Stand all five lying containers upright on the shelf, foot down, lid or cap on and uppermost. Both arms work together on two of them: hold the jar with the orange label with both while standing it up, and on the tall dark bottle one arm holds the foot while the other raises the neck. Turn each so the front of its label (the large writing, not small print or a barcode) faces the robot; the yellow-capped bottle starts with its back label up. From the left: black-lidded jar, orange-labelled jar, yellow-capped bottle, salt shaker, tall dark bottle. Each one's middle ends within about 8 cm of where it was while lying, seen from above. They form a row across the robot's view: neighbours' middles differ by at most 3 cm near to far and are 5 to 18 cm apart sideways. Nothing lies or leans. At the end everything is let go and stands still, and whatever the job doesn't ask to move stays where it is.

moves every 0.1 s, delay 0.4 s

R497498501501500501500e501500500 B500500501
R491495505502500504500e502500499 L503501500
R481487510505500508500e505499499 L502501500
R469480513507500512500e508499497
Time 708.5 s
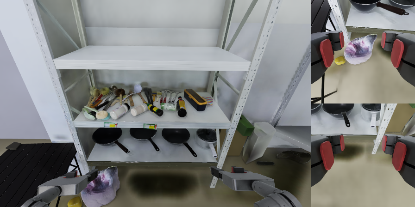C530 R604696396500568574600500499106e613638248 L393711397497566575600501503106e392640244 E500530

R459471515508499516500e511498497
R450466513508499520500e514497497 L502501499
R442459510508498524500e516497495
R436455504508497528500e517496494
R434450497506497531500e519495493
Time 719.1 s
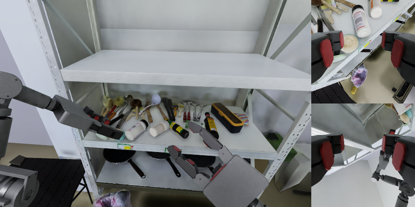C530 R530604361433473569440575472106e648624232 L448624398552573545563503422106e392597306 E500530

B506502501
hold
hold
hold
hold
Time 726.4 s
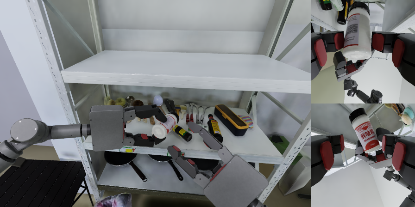C530 R529603363433473569440575472106e647623233 L512597376596510526510401504039e366605295 E500530

L489499499471497486490e485499487
L490502500477497489490e488499490
L492503501483498492490e492499492
L495502501490499495490e496499496
L498501501496500498490e498500498
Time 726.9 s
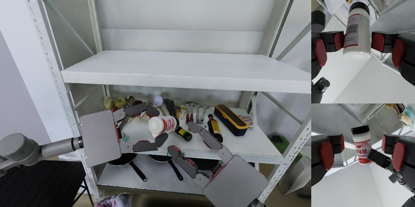C530 R529603363433473569440575472106e647623233 L507589369594491533471432567039e355606285 E500530

hold
hold
hold
hold
R495498503500500498500 L502499499501500503490
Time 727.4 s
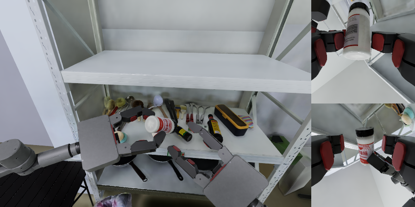C530 R529603363433473569440575472106e647623234 L504590370592490537463451579039e351605283 E500530

R490497506500499495500 L504499498501501505490
R488496507499498494500 L504498498501502506490
R489495508499498494500 L505498498501502506490
R492497505499499496500 L503498499501501504490
R493498506 L501499500
R491497508 L501500499
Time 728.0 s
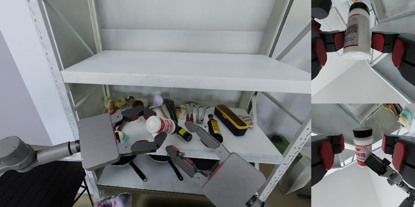C530 R527604364431476569444578471106e646624234 L506590368593493535466449579039e349600285 E500530

R490497509 L502501499
R491497508 L502501499
R492498507 L502501499
R493498507 L501500499
R494498506 L501500499
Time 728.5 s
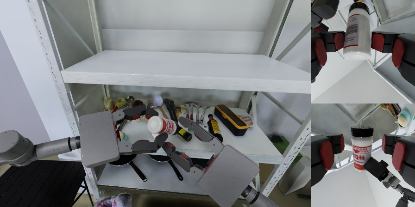C530 R522602368429480568448580470106e642627237 L507589368594498534470447579039e348593289 E500530

R495498506
R496498504 L501500499
R498499502500500500460
R500500500500500500460
R500500500500500500460
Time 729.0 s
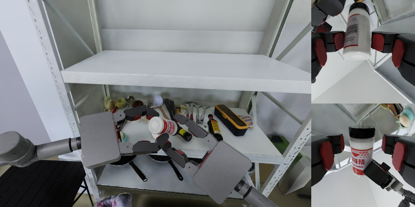C530 R518601371429480568448580470106e638629240 L508590367594498534470447579039e348593289 E500530

R500500500500500500460 L499500502
R500500500500500500460
R500500500500500500460
R500500500500500500460
R500500500500500500460
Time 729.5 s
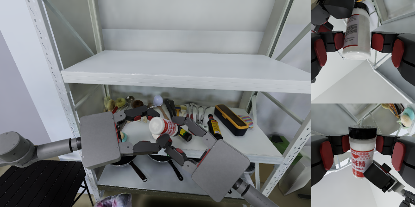C530 R517600372429480568448580470055e636630241 L508590366594498534470448580040e348593289 E500530

R500500500500500500460
L500500500500500500540
L500500500500500500540
L500500500500500500540
R500499500501500500463 L500500500500500500534
R499500499500499500466 L500500500500500500540
R500500500500500500467 L500500500500500500512
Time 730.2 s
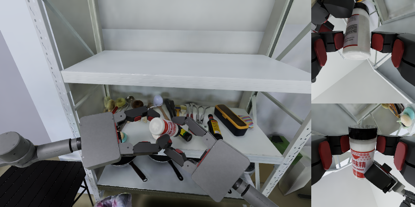C530 R517600372430480568448580470050e636630241 L508590366594498534470447580058e348593289 E500530

R501499501500500500468 L501501499499500500509
R500499500500500501469 L500500500500500500505
R500501500500500500469
hold
hold
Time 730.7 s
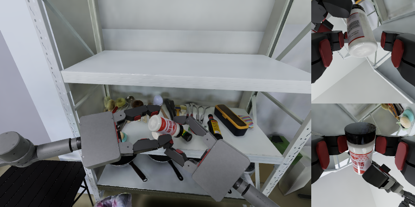C530 R518601373429480568449581470042e637629242 L508589367594497534469447579105e348593289 E500530

R503499501 L498500499
R505499502 L495500498
R506499502 L494501498
R505500502 L495501498
R504500502 L496500498
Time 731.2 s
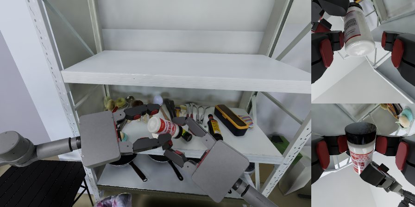C530 R517601372429480568449580470042e637629242 L508589367594497534469447579106e347593289 E500530

R504500501 L496501498
R504500501 L496501499
R504500502 L496500499
R504500502 L496500498
R504500502 L496501498
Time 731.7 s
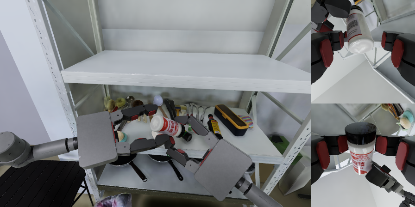C530 R520601373429480568449580470042e640628243 L505589366594497534469447579106e346593287 E500530

R504500501 L496501498
R504500501 L496501498
R504501502 L496500499
R504500502 L496500499
R503500501 L498500499
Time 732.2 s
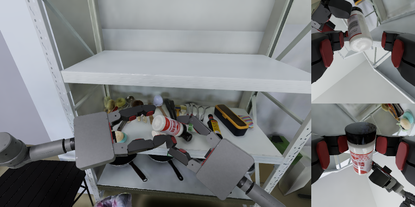C530 R522601374429480568449580470042e642626243 L503589366594497534469447579106e345594286 E500530

hold
hold
hold
hold
L497504499e500505496
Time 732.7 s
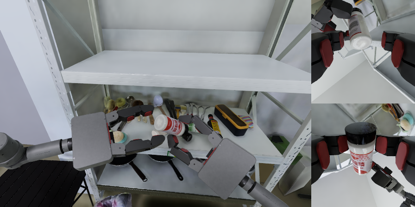C530 R524601374429480568449580470042e644625244 L502589365594497534469447579106e344594284 E500530

L490513497e499513488
L482526494499501500500e498522478
L474536490e498528468
L466541486498500499500e497529459
L461543480e497527453
L460541476e498523452
L463536475e499517456
